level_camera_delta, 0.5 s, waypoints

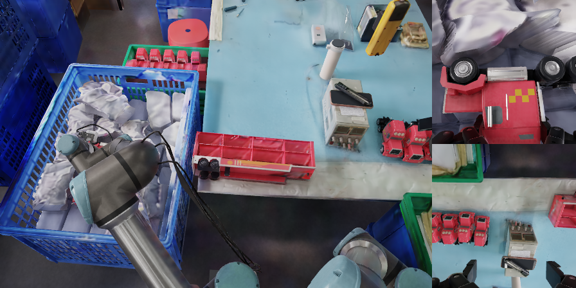R 586 684 514, 2 87 49, -100 0 4, 88. L -503 1218 745, 6 93 37, 98 2 -22, 69. Camera 1123, 0 83 56, 100 0 0

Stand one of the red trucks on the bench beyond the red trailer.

L497399477501500501460
